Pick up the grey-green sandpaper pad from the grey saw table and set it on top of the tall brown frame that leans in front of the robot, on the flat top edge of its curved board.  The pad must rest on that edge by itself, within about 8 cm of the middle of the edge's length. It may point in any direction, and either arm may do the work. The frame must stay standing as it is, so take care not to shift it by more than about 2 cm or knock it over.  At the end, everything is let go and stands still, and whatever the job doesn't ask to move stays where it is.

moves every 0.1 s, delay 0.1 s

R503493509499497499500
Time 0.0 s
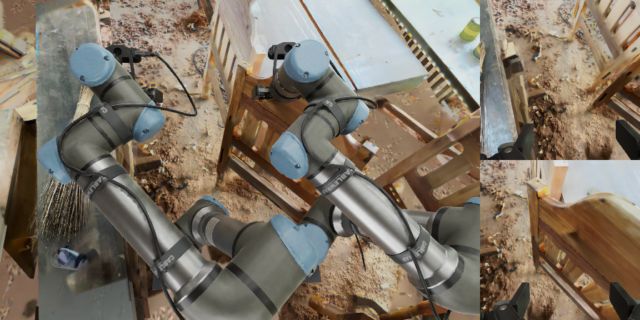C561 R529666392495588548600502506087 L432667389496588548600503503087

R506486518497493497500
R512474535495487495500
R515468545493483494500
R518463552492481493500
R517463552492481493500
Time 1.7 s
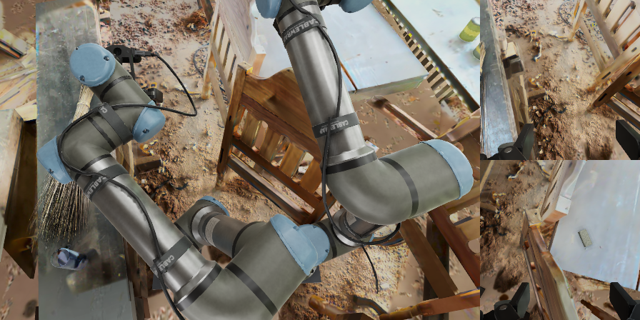C561 R541639430494596527584490553087 L432667389496588548600503503087

R504567548493489495500
R510599564489484494500
R517622566487482494500
R523632559486481495500
R526629546487482496500
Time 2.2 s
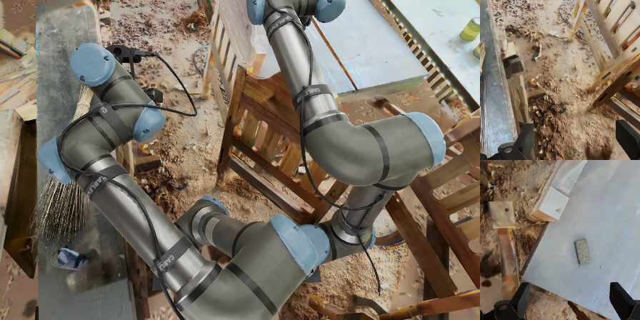C561 R545682456499599511569493572087 L432667389496588548600503503087

R524609531489485498500
R517572516492490499500
R508534506496496500500
R502509502
R500502501
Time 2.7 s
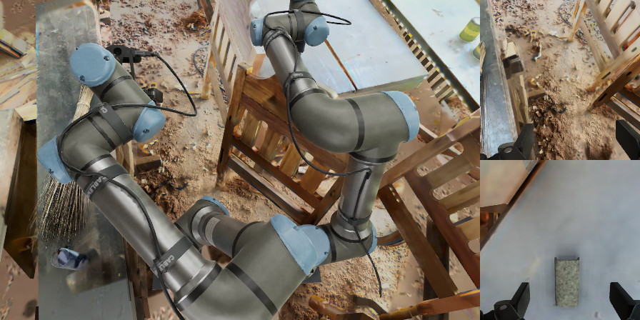C561 R551712464500600500558500582087 L432667389496588548600503503087

R500501500
hold
hold
R500502500500500500470
R499504500500500500470
R499505499500500500470
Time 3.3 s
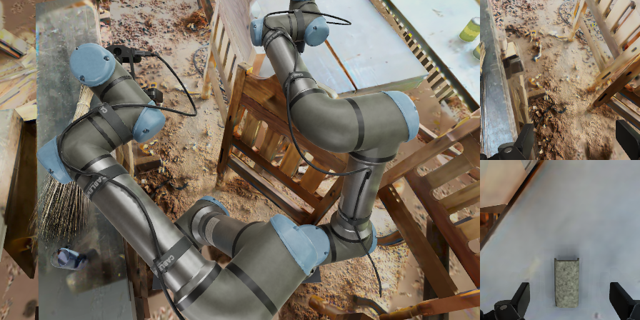C561 R551713464500600500558500582071 L432667389496588548600503503087

R499504499500500500486
R499503499
R499502500
R499503500
R499503500
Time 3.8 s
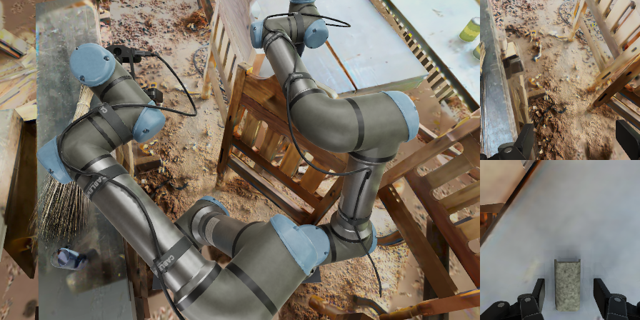C561 R551714464500600500558500581057 L432667389496588548600503503087

R499503499
R499503499
R499503499
R498502500
R498502500
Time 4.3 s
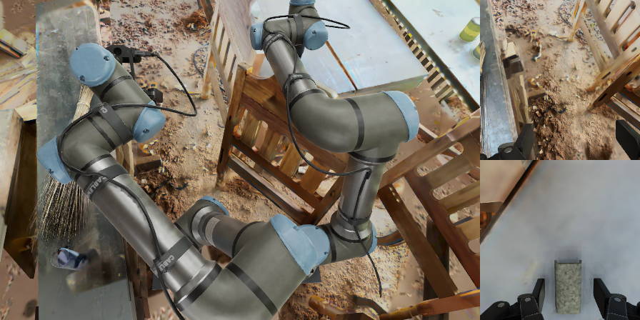C561 R551716464500600500558500581057 L432667389496588548600503503087

R498502500
R499502500
R499502500500500500460
R499501500500500500460
R499501500500500500460
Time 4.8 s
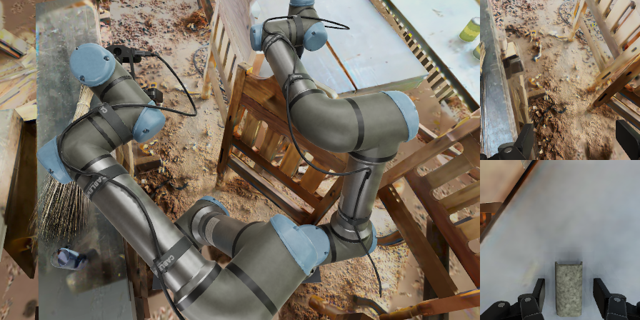C561 R551716464500600500558500581041 L432667389496588548600503503087

R499500500500500500460
R499500500500500500469
R499500500500500500469
R500500500500499500470
hold
hold
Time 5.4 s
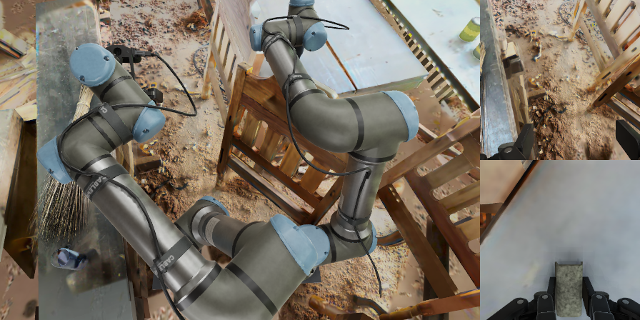C561 R551716464500600500558500582031 L432667389496588548600503503087

hold
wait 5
R501491499
R502482499
R509464494498508501490
R515453490497516501490
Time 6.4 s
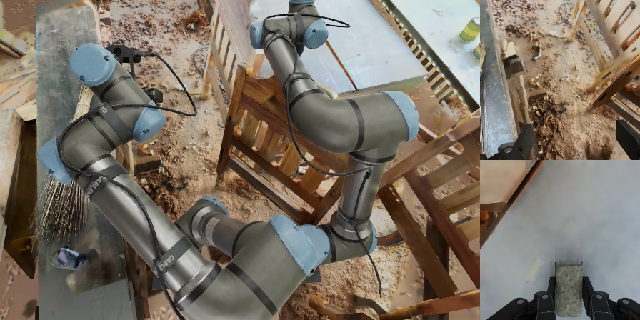C561 R552711463500600499559501581031 L432667389496588548600503503087

R522449482496522502490
R525453477496522501490
R525457470496522502490
R523458466495522501490
R517460460495522502490
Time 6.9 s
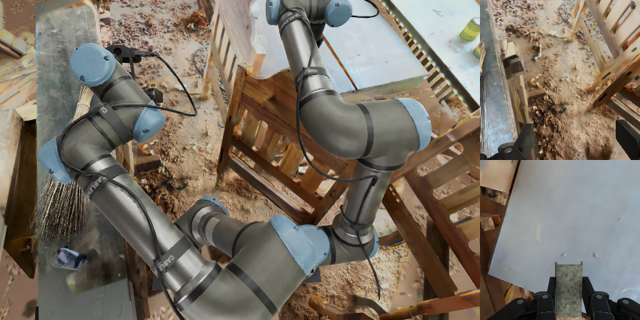C561 R562691452496600492583508556031 L432667389496588548600503503087

R513461458495522501490
R505463456496521502490
R501464455496521501490
R495465454496522502490
R491466454495522501490
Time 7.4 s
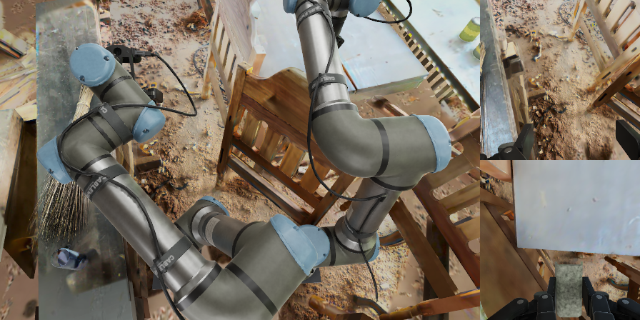C561 R566675433491599486596512524031 L432667389496588548600503503087

R486466455495522502490
R483466456495521501490
R484472464497515501490
R487479472498507501490
R493490486
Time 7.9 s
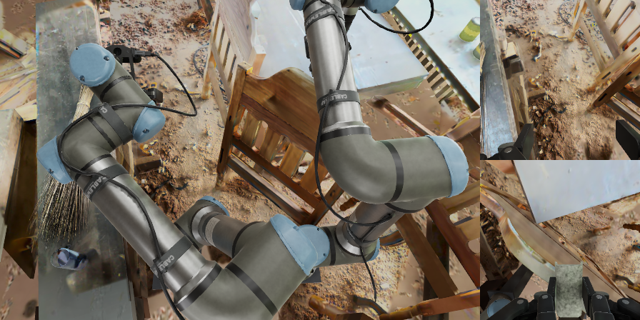C561 R560662415485597483599514496031 L432667389496588548600503503087

R497495494
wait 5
R499500499
R499501499
R499502499
R500503500
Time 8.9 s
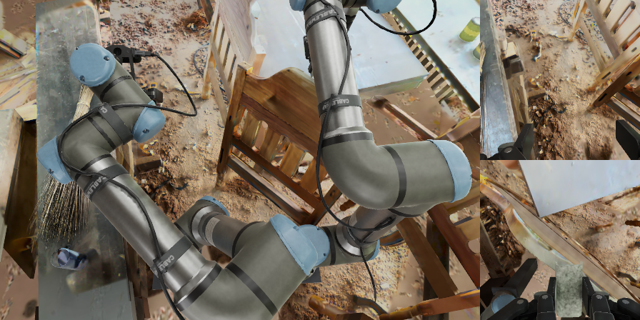C561 R559661414485597483599515496031 L432667389496588548600503503087

R500503500
R500503499
R500503499
R499503499
R499503500
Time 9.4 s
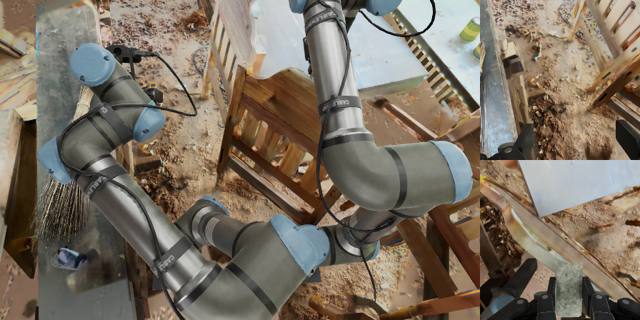C561 R559662413485597483599515496031 L432667389496588548600503503087

R499503500
R500504500
R500504499
R500503499
R500503499
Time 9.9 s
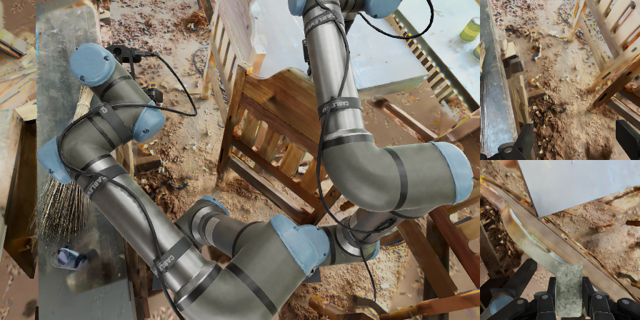C561 R559664413485597483599515496031 L432667389496588548600503503087

R499503500
R499503500
R499503500
R500503499
R500503499
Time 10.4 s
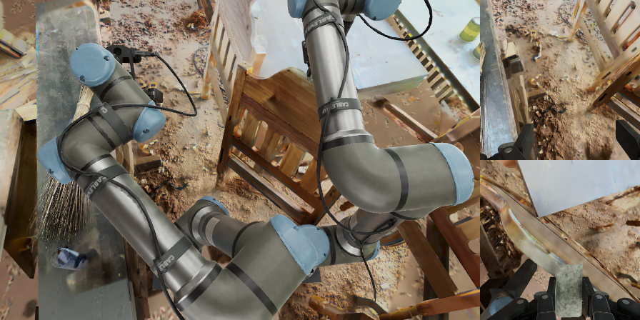C561 R559665413485597483599515496031 L432667389496588548600503503087

R500503499
R500503500500500499490
R499503500
R500503500
R500504499
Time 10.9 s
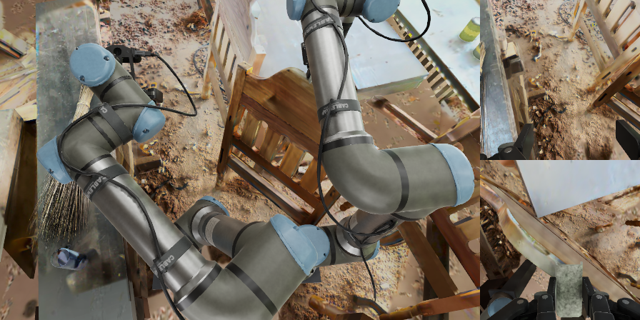C561 R559666413485597483599514496031 L432667389496588548600503503087

R500503499
R500503499
R500503500
R500503500
R500503500
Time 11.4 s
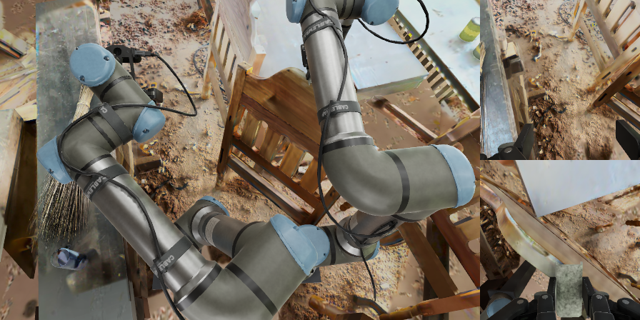C561 R559667413485597483599514496031 L432667389496588548600503503087

R500500500
hold
R500499500
hold
hold
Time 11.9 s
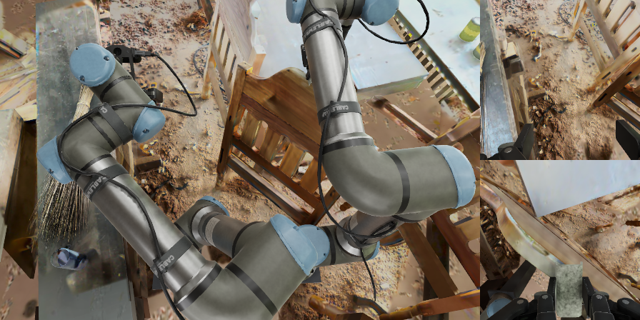C561 R559667412485597483599514496031 L432667389496588548600503503087

R500501501500500500518
R500501501500500500518
R500500501500500500518
R500500500500500500513
hold
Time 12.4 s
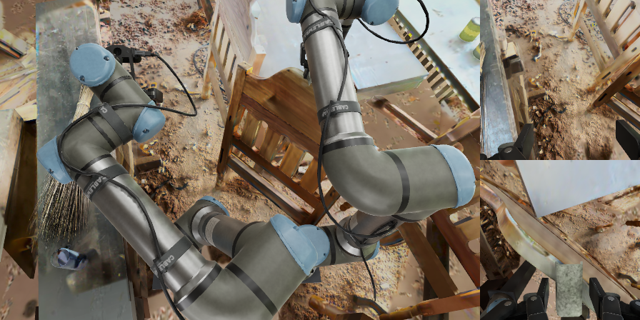C561 R559667413485597483599514496049 L432667389496588548600503503087

hold
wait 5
R502490502500500500521
R503481503500500500521
R506461507500500500539
R509450509500500500527
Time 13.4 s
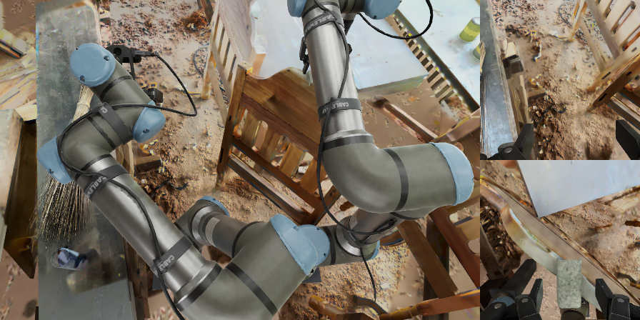C561 R559662413485597483599514496066 L432667389496588548600503503087

R509450509500500500518
R508461507500500500508
R504480504
R502492502
hold
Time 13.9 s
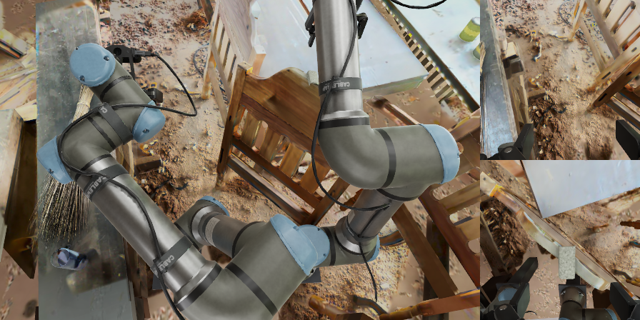C561 R562645416485598484599514496088 L432667389496588548600503503087

hold
hold
hold
hold
hold
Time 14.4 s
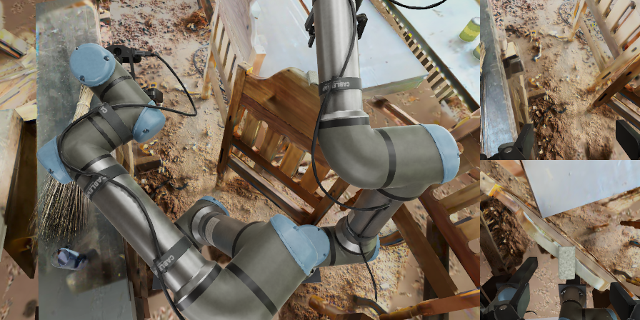C561 R562645416485597483599514496088 L432667389496588548600503503087

hold
hold
hold
hold
hold
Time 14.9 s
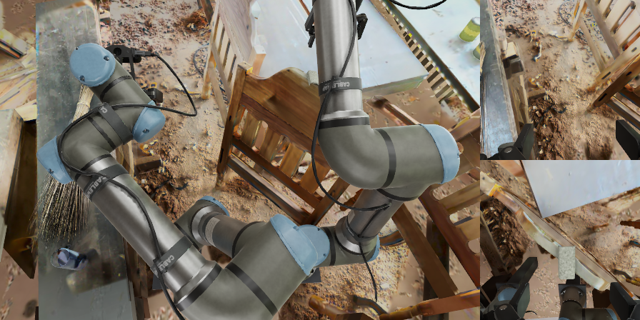C561 R562645416485598483599514496088 L432667389496588548600503503087

hold
hold
hold
hold
hold
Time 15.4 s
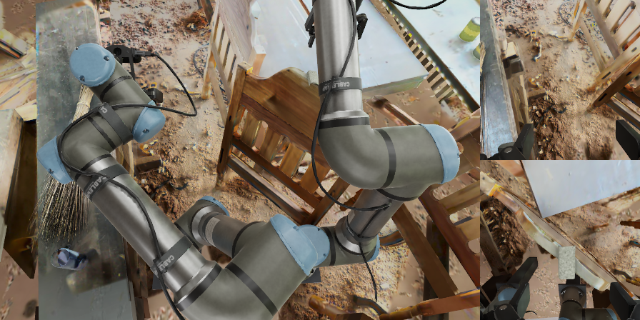C561 R562645416485598483599514496088 L432667389496588548600503503087

done
